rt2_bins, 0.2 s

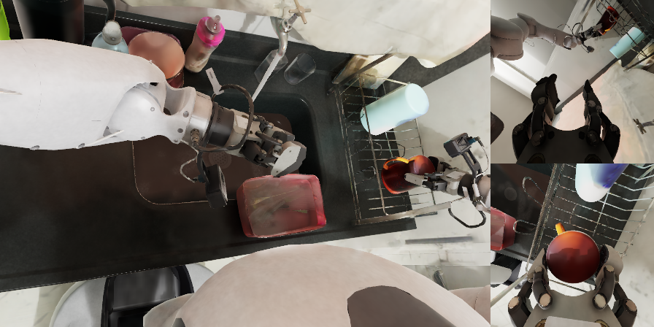R 279 -582 175, 52 19 -83, 34 -94 0, 90. L 281 -94 312, -27 -96 1, 79 -23 -57, 45. Camera 146 201 720, 24 -44 -86, -11 -90 43

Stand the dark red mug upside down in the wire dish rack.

0 128 128 127 128 128 128 149 128 127 129 128 128 127 161
